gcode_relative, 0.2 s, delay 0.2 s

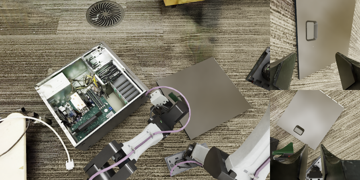R 174 -432 492, 46 -51 -73, -74 -67 0, 25. L 240 -259 165, 62 -44 -64, 11 -76 64, 80. Camera 60 1 966, 37 -13 -92, -32 -95 0

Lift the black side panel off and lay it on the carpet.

T1 G91 G1 X0.0 Y0.0 Z0.0 A0.0 B0.0 C0.0 S23.6
T2 G91 G1 X-0.3 Y0.2 Z0.9 A-0.2 B-0.1 C-0.1 S80.5
